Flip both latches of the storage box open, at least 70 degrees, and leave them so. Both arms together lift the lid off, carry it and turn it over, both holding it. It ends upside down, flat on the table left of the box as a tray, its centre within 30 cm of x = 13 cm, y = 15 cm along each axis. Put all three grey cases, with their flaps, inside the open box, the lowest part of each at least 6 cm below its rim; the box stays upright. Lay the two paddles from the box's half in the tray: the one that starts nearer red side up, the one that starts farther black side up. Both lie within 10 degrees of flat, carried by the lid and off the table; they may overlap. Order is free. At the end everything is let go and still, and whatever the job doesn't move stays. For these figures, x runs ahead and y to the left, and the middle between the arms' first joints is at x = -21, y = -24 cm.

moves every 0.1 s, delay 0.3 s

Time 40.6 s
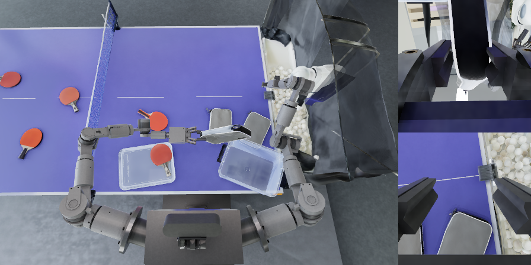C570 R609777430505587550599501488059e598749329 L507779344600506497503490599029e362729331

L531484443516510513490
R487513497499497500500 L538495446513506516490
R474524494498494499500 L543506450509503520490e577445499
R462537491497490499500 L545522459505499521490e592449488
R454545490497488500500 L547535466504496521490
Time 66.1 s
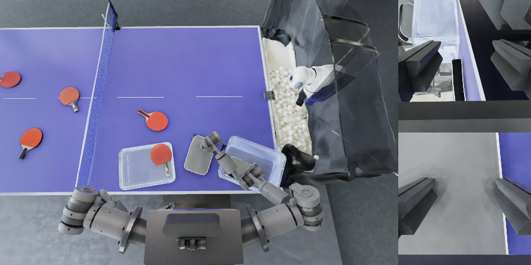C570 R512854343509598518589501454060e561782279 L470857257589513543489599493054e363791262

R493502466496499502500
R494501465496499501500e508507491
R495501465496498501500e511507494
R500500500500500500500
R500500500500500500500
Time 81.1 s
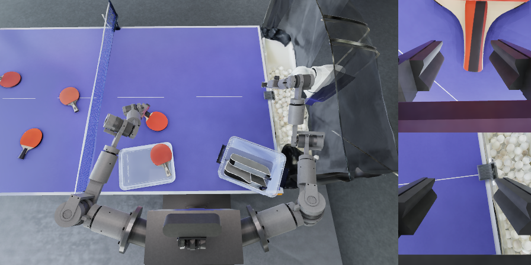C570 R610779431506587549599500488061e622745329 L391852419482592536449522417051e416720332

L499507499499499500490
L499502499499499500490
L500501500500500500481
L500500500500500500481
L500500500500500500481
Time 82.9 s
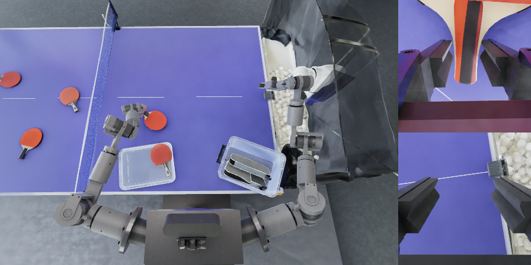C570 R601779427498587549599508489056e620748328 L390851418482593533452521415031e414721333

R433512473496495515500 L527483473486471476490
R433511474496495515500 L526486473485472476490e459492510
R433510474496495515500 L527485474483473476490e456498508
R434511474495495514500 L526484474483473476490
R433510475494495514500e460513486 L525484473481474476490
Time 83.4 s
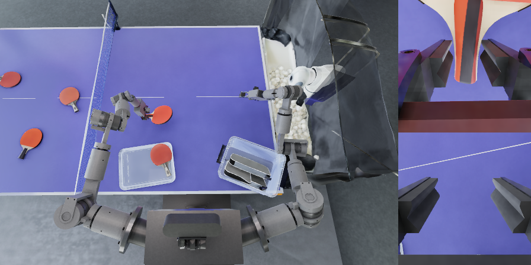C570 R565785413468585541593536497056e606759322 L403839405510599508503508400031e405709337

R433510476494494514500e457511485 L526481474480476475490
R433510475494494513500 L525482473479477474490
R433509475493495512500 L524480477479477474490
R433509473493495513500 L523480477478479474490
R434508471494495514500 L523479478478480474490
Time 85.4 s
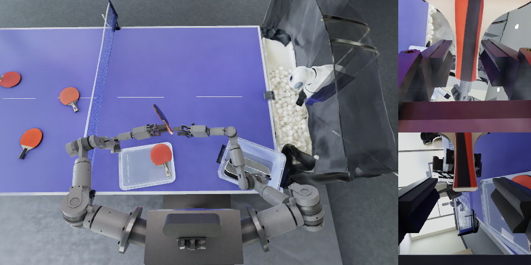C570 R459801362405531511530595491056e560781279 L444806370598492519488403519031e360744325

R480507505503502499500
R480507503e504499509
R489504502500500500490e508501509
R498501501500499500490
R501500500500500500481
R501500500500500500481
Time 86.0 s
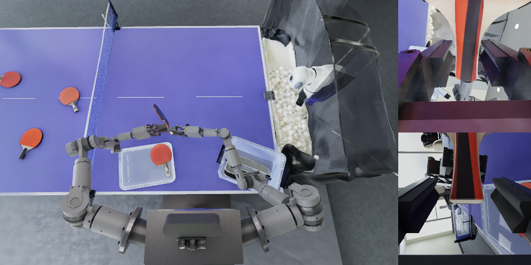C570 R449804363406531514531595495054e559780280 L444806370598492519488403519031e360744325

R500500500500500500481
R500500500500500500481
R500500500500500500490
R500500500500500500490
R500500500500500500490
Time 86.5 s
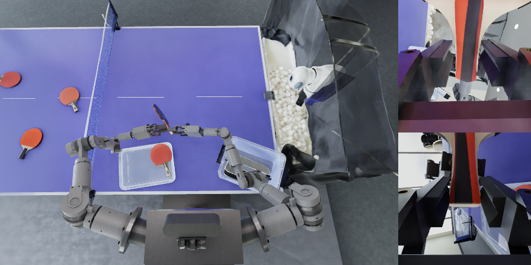C570 R450804364406531514531595496030e560780281 L444806370598491519488403519031e360744325

hold
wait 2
L500500500500500500525
L500500500500500500525
L500500500499500500520
L500500500499500500505
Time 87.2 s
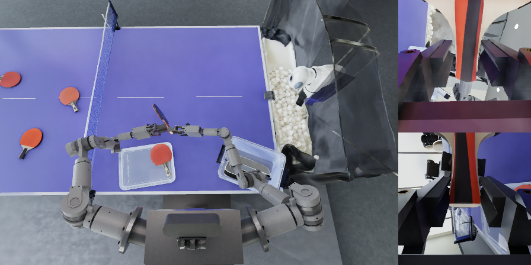C570 R450804364406531514531595495030e560780281 L444806370598491519488403519032e360744325

hold
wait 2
L484501497
L469503494
L459500494500499500500
Re512504506 L454496494500498500500
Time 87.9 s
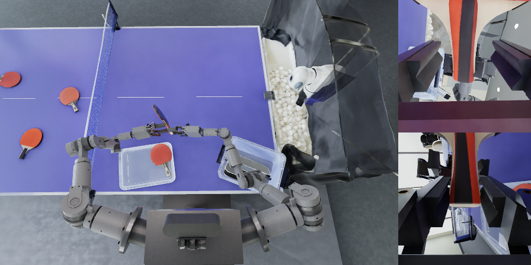C570 R450805364406532514531595495030e560780281 L443805370598491519487403518054e359744325

R495510488507493495490e515504511 L451479503500495500500e457477492
R490521477514486491490 L450463511500492500500e449460493
R484531465521480488490 L452455514500490500500
R480539456527476486490 L454453516501489500500
R479542451528476486490 L454455515501488500500
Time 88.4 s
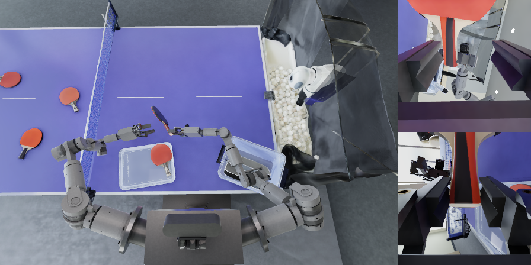C570 R449808361407535511536593505030e563781283 L419800369597491525487403519054e343738321

R479541449529477487490 L454461512501487500500
R479538448531477486490 L467470509500489500500e463473471
R478535448532478485490e496504491 L477479507500492500500e471482474
R478535448532478486490e494503491 L487490503500496500500
R479536450532478486490 L497498500
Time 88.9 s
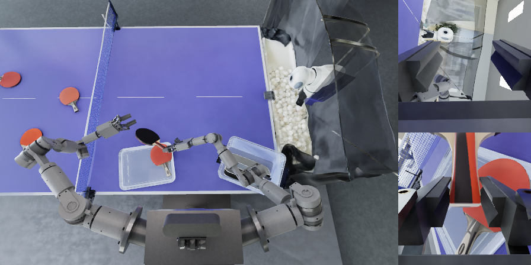C570 R439828336418557495539563567030e560780283 L396778376589491544483402514054e321716313

R483538458525483488490
R486539466520486491490
R493532481511493495490
R499524494503498498490
R501520499
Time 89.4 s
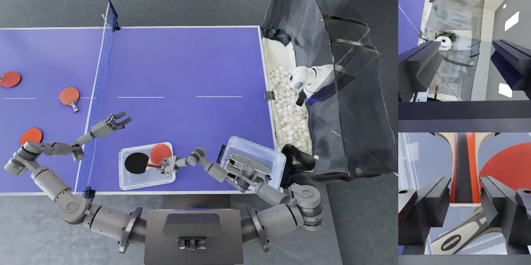C570 R427846311434575504514507599030e554780276 L391774377586491549482403514054e314712307

R502518500
R503511500499501500521
R503505501499501500521
R503504501499501500517
R503504500
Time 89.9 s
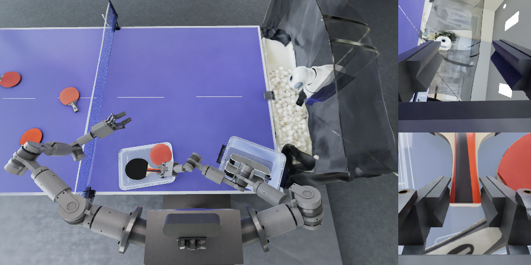C570 R425856307437577506509500600031e553779277 L391774377586491549482403514054e314712307

R503504500
R503504500
R502502501
hold
hold
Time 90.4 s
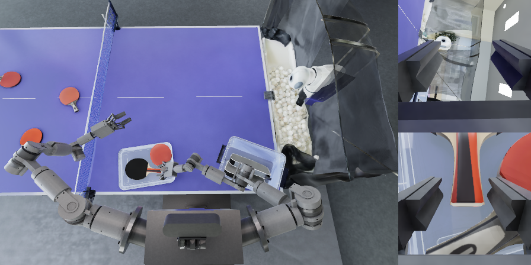C570 R425857307436577506509500600048e553779278 L391774377586491549482403514054e314712307

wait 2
R504486499
R508473499
R510463500
R510457500
R510454500
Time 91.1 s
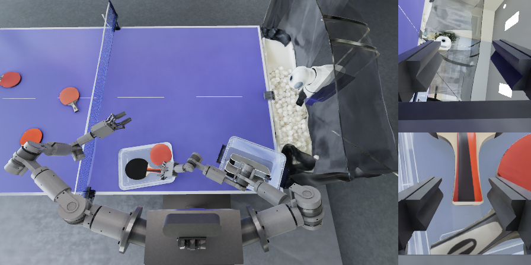C570 R426853307436577506510501599048e555780279 L391774377586491549482403514054e314712307

R509452500e507495520
R507462501e506493521
R505473502
R503487500
R501497500
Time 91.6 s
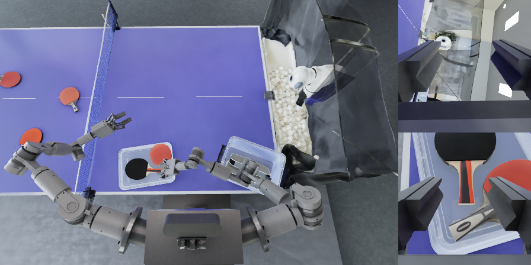C570 R431829307436577506510501599049e559780284 L391774377586491549482403514054e314712307

hold
hold
hold
hold
hold
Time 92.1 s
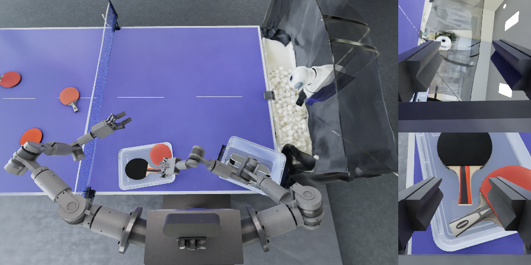C570 R432824307436577506510501600049e559779287 L391774377586491549482403514054e314712307

hold
hold
hold
hold
hold
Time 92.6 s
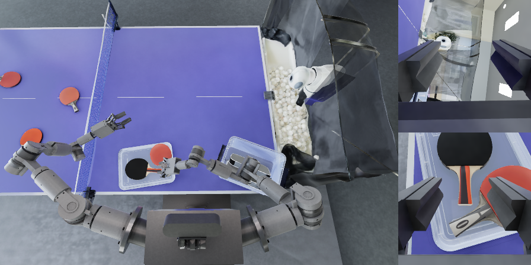C570 R432824307436577506510501600049e559779287 L391774377586491549482403514054e314712307

hold
hold
hold
hold
hold
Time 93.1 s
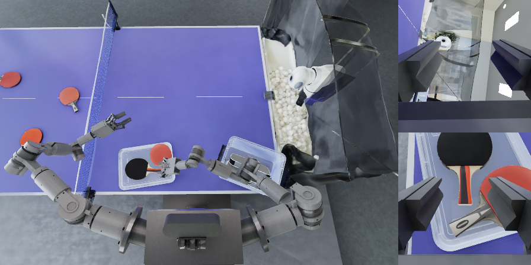C570 R432824307436577506510501600049e559779287 L391774377586491549482403514054e314712307

done
